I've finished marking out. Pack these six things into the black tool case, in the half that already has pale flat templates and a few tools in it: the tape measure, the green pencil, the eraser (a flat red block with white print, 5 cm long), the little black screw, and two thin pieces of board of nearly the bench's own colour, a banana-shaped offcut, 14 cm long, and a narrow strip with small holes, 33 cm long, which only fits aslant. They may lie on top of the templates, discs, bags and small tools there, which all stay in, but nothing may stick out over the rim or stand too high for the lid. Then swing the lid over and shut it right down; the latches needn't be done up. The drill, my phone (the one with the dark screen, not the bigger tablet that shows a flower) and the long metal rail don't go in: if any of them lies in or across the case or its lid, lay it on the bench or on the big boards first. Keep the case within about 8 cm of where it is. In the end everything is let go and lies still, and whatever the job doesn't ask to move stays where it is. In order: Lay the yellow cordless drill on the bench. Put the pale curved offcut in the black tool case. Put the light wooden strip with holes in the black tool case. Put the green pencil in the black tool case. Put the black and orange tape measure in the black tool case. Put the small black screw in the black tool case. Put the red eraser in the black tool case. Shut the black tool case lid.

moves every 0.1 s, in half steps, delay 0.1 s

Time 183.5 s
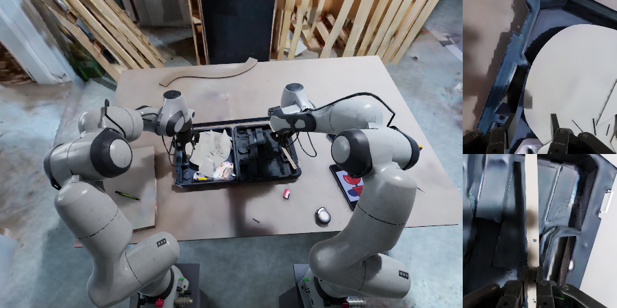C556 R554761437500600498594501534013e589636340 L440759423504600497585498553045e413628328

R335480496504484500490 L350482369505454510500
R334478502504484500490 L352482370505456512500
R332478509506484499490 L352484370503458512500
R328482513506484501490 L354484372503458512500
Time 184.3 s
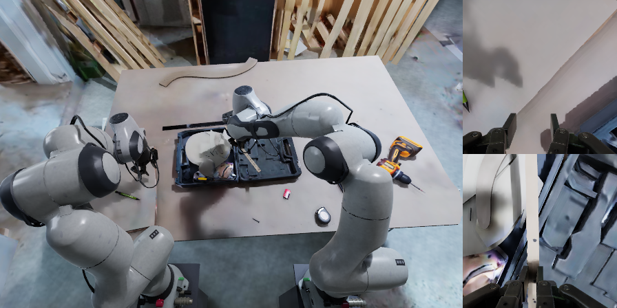C556 R503756428500600498586501552013e569640341 L397758393504600498554499584045e415616306

R340512530506484501490 L369502385503460510495
R352522531506486499490 L384514394501462510500
R387540536506490499490 L416530413501474508500
R415552542506496499490 L442542433501484508500
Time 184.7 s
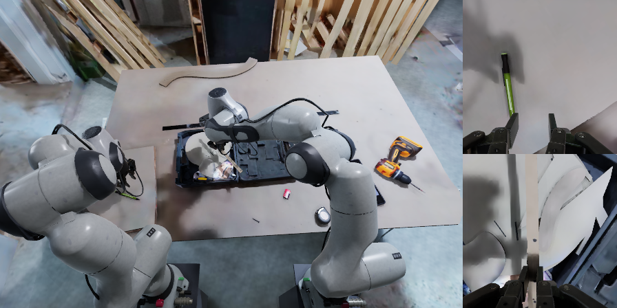C556 R480757425500600498580501560013e559648344 L378760380503600500537499593040e414615302

R452558546506500501490 L470548454501492508500
R474556548506504501490 L485552469501498506500
R490544547506504499490 L494546480501498506500
R494534545508504499490 L497540484501498506500e483510518
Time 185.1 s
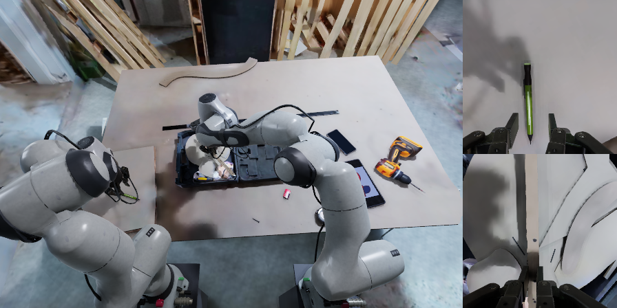C556 R475765425500600496579502561013e554656346 L374766376503600500535499594040e410616303

R492522543510504501490 L499528486499498506500e493506513
R489516539510504501490 L499518488499498508500
R489510539510504501490 L501508492499498508500
R489508539510504501490 L497500492501498508500
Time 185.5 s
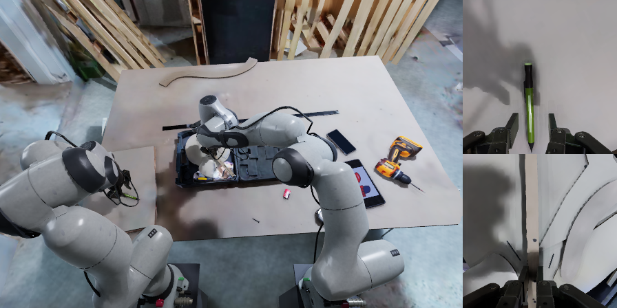C556 R475767425500600496579502561013e554658347 L375770375503600500534499594040e407617305

R489506539510504501490 L495498490501498508500
R491506539510504501490 L495498490501498508500
R491508539510504501490 L495500488501498508500
R491508539510504501490 L495500488501498506500
R491508539510504501490 L497500488499498506500
R489506539510504501490 L497500488499498506500
R489506539510504501490 L497500488499498506500
R489508533508502501490 L497500488499498506500
